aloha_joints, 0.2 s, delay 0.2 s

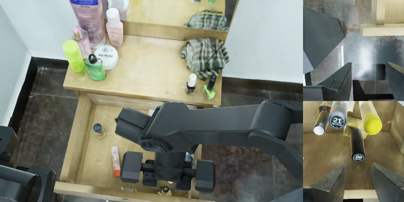R joints 9 116 65 -45 -15 69, 60 -72 -31, -28 -1 -96, 2 -100 0, 25. L joints -30 72 51 -71 -8 -97, 2 201 100, 14 1 -99, 1 -100 -1, 32. Camera -75 -60 684, 43 6 -90, 14 -99 0
[-0.528, 1.249, 0.890, -1.242, -0.134, -1.689, 0.37, 0.158, 2.027, 1.135, -0.783, -0.262, 1.201, 0.29]

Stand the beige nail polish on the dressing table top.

[-0.528, 1.249, 0.890, -1.242, -0.134, -1.689, 0.39, 0.148, 2.101, 1.107, -0.682, -0.262, 1.189, 0.30]
